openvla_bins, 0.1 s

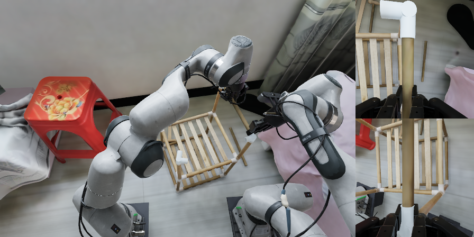R 319 61 875, -44 50 74, 86 2 50, 21. L 263 -88 970, 15 48 87, 94 -33 2, 18. Camera 1338, -1 -52 -86

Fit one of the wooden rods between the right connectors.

128 128 128 128 128 128 0 128 128 128 128 128 128 0
